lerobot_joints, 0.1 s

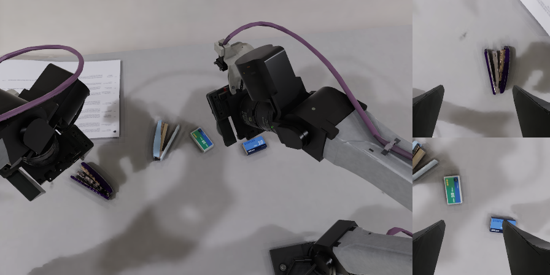R joints 29 73 53 -32 5 7, 280 -164 125, 58 22 -78, 36 -93 0, 68. L joints -35 88 68 -65 -18 -72, 235 173 102, 24 22 -95, 62 -78 -3, 83. Camera 7 -7 715, 38 -15 -91, -18 -98 8
{"right_j1.pos": 29.4, "right_j2.pos": 72.7, "right_j3.pos": 52.8, "right_j4.pos": -32.0, "right_j5.pos": 5.1, "right_j6.pos": 7.0, "right_grip.pos": 78, "left_j1.pos": -34.8, "left_j2.pos": 88.3, "left_j3.pos": 67.7, "left_j4.pos": -65.1, "left_j5.pos": -18.5, "left_j6.pos": -72.3, "left_grip.pos": 95}

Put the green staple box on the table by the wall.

{"right_j1.pos": 33.4, "right_j2.pos": 75.8, "right_j3.pos": 48.9, "right_j4.pos": -23.8, "right_j5.pos": 7.4, "right_j6.pos": 9.2, "right_grip.pos": 77, "left_j1.pos": -37.1, "left_j2.pos": 91.8, "left_j3.pos": 66.0, "left_j4.pos": -61.4, "left_j5.pos": -19.7, "left_j6.pos": -79.9, "left_grip.pos": 94}
